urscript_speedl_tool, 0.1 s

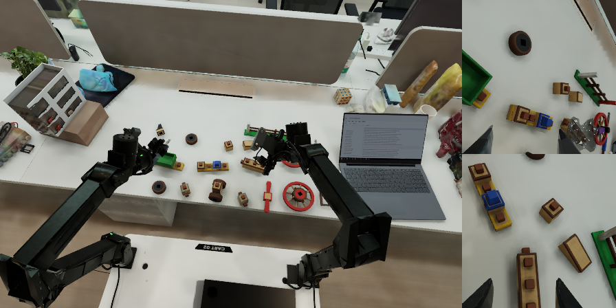R 115 729 456, -59 68 43, 40 -22 89, 46. L -216 704 439, 37 63 69, 66 -69 28, 47. Camera 888, 2 85 52, 100 -2 0

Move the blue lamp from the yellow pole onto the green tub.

speedl(in_tool([0.023, 0.000, 0.241, 0.91, 0.20, -0.31]), a=5) # right
rq_move(125) # right
speedl(in_tool([-0.057, 0.040, 0.134, 0.51, -0.38, -1.00]), a=5) # left
rq_move(125) # left
